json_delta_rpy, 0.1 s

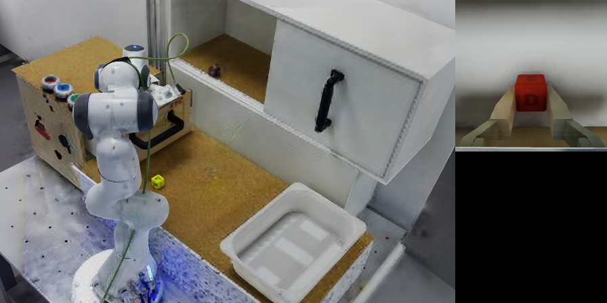R 331 348 94, 0 0 -100, 100 1 0, 34. Camera -619 -875 1287, 59 48 -65, 67 -74 7

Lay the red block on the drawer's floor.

{"arm": {"position": {"x": 0.1, "y": 1.4, "z": 1.8}, "rotation": {"roll": 0.0, "pitch": 0.0, "yaw": 0.5}, "grip": 0.92}}
